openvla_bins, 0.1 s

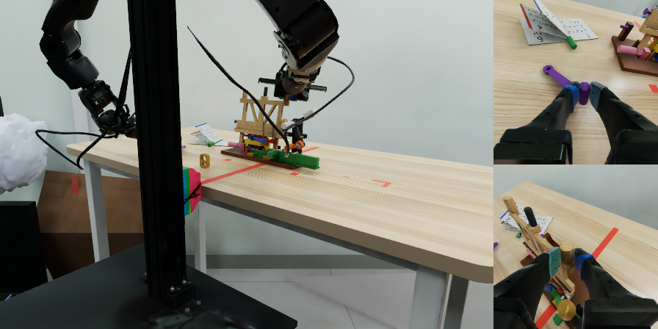R 108 -182 930, -7 15 99, 99 12 5, 15. L -207 -76 1038, 70 16 69, 71 -5 -71, 12. Camera 230, 0 -97 -25

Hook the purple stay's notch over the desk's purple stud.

128 128 128 128 128 128 0 134 119 128 118 127 120 0
